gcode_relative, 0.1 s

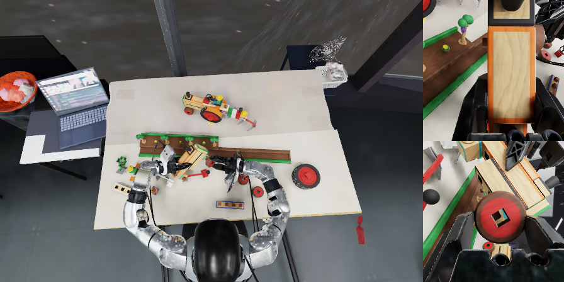R 332 8 150, 24 96 -16, 26 10 96, 51. L 337 115 155, 29 -85 -44, -81 -46 36, 31. Camera 77 4 1031, 37 1 -93, -3 -100 -2

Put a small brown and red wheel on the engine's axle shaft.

T1 G91 G1 X0.0 Y0.0 Z0.0 A0.0 B0.0 C0.0 S37.4
T2 G91 G1 X0.0 Y0.0 Z0.0 A0.0 B0.0 C0.0 S17.6
